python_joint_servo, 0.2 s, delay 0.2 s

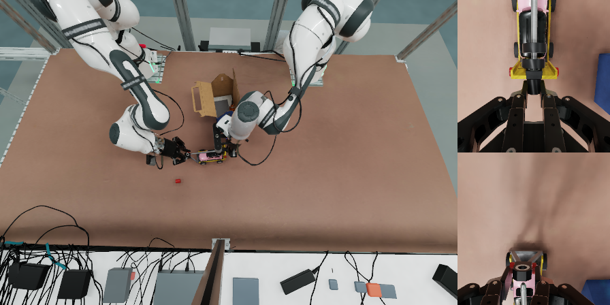R joints 17 32 7 -107 43 140 72, 570 -176 89, -7 50 -86, -99 -13 0, 32. L joints -36 40 -4 -88 -5 135 45, 545 30 105, 1 -17 -99, -99 -13 2, 20. Camera 839 28 932, -32 0 -95, -2 100 1
right.servo_j([0.301, 0.559, 0.121, -1.867, 0.749, 2.448, 1.251])
right.gripper.move(0.032)
left.servo_j([-0.627, 0.699, -0.078, -1.541, -0.088, 2.351, 0.790])
left.gripper.move(0.020)

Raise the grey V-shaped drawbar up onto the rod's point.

right.servo_j([0.302, 0.570, 0.120, -1.853, 0.745, 2.441, 1.246])
right.gripper.move(0.000)
left.servo_j([-0.628, 0.699, -0.078, -1.541, -0.088, 2.351, 0.790])
left.gripper.move(0.000)
